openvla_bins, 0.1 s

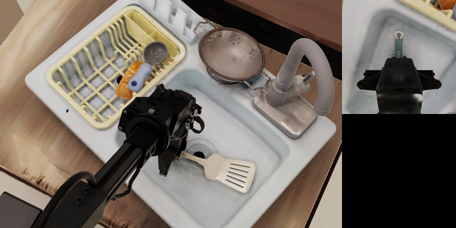R 6 53 731, 2 38 92, 33 -87 36, 12. Camera 746, 0 -38 -92

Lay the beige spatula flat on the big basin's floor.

128 128 128 128 128 128 0
